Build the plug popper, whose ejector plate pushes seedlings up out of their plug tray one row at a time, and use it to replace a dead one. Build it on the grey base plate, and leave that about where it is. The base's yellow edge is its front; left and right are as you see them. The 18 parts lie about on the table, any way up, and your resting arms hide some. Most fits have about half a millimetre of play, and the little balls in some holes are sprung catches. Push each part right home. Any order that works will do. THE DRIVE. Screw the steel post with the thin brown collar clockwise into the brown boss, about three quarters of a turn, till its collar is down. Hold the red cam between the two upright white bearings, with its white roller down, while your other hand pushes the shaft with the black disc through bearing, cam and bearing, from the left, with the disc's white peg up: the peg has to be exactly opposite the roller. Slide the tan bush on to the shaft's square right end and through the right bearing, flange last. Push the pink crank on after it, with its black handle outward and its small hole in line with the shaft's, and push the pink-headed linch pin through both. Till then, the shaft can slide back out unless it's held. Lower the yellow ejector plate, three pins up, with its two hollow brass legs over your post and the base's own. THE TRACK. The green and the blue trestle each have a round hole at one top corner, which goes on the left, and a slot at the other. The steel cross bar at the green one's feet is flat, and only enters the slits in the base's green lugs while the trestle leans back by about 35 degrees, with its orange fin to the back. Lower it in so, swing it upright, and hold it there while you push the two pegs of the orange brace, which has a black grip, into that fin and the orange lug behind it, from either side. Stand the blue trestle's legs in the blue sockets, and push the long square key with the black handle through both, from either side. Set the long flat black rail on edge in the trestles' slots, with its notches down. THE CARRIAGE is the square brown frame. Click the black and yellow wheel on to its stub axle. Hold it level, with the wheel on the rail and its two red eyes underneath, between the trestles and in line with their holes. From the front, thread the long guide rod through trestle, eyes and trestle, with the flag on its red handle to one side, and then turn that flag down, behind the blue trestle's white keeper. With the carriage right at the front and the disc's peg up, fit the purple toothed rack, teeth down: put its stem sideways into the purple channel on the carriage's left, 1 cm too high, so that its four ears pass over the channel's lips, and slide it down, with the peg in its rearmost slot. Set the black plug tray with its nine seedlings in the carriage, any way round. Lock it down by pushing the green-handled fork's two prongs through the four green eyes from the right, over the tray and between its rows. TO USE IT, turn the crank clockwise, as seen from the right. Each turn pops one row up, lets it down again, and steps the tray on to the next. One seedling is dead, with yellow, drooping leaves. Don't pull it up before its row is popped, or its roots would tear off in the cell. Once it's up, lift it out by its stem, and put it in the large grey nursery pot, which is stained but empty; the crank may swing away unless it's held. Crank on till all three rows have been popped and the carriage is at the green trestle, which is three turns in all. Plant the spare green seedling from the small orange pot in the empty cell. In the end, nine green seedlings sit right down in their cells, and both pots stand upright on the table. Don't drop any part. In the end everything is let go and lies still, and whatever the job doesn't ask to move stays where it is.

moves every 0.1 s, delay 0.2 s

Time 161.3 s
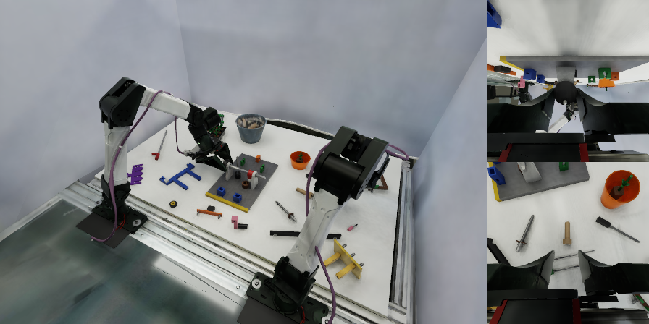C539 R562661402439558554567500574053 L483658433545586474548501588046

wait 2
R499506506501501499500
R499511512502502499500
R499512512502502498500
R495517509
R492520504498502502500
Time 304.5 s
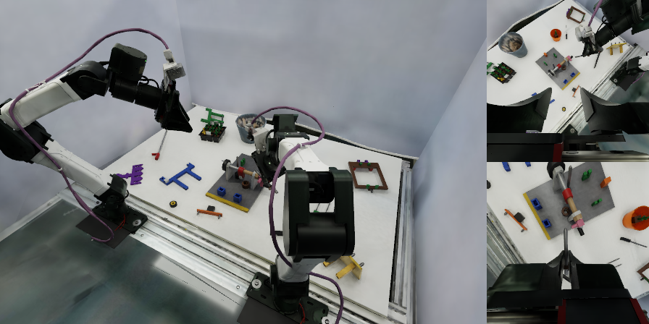C539 R514640397464575556580493560008 L462590403585547524530494405065

R467452507517493512493 L496485478491496499473
R466454504516492512493 L494487477491496500473
R461453500516490513493 L493482468489498499480
R468461500513491511493 L495485476492498499500
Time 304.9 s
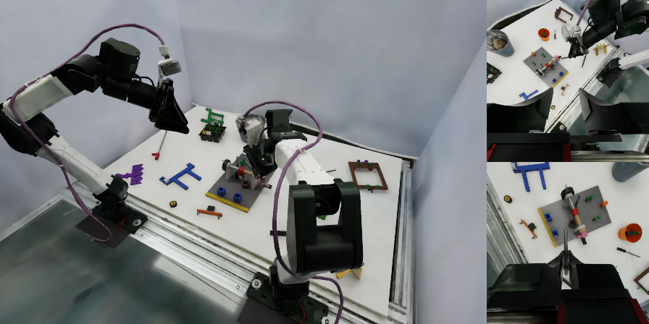C539 R506631397457566562577491563008 L462585392587547516526485405049

R470463498512491511493 L494485479493498499500
R470464496512491511493 L494485479494501499500
R465461493513490512493 L493480471494504498500
R468462493513491512493 L494481474495504498500
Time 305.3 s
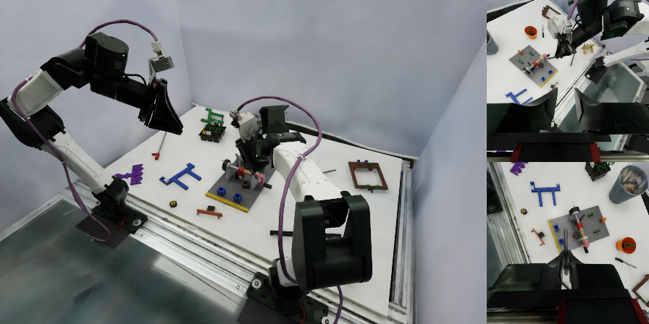C539 R499624396449557565573489568008 L461581381589546507520477405038

R467458490513490513493 L495488487497501498500
R467456488514489514493 L497495499
R466456486513488514493 L498498504500496500500
R465453481514486515493 L499498505501496500500
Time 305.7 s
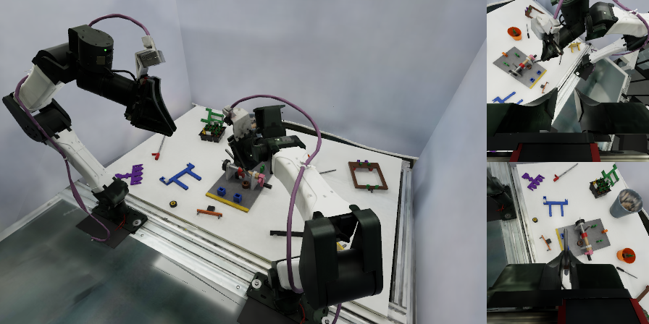C539 R491617393441547565569488572008 L459575371590543496510471405038

R465451478514486515493 L499498505501496500500
R467454477513486514493 L499498505501496500500
R469453474513486514493 L499498506501496500500
R472453473512486515493 L499498506500496500500
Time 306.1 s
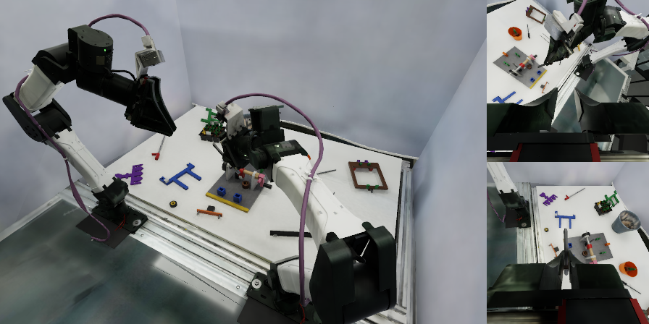C539 R483608387430535563562486577008 L459575371590543497510471405038

R474455472511486514493 L499498506500496500500
R480464479509489512493 L499499505500496500500
R483467481508490510493 L499499505500497500500
R486471482507491509493 L499498505500496500500
